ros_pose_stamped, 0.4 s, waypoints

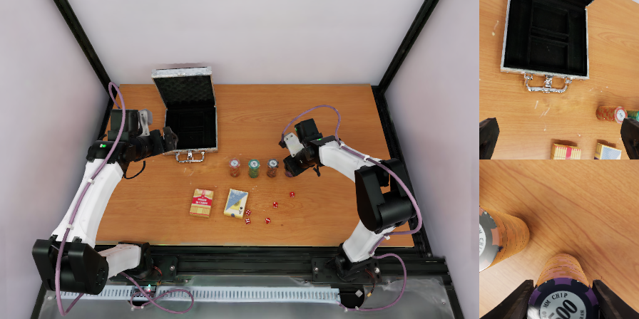R 341 -166 57, 30 23 -93, 59 -80 -1, 40. L 324 248 222, 62 -24 -75, 9 -92 37, 89. Camera -172 -6 965, 51 2 -86, 1 -100 -2
right_pose: {position: {x: 0.3413, y: -0.1664, z: 0.0570}, orientation: {x: -0.932, y: -0.306, z: -0.181, w: 0.065}}
right_gripper: {position: 0.0397}
left_pose: {position: {x: 0.3242, y: 0.2484, z: 0.2222}, orientation: {x: 0.929, y: 0.103, z: 0.315, w: 0.166}}
left_gripper: {position: 0.0890}

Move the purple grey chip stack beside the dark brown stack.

right_pose: {position: {x: 0.3412, y: -0.1664, z: 0.0570}, orientation: {x: -0.932, y: -0.308, z: -0.182, w: 0.065}}
right_gripper: {position: 0.0310}
left_pose: {position: {x: 0.3243, y: 0.2483, z: 0.2224}, orientation: {x: 0.929, y: 0.103, z: 0.315, w: 0.166}}
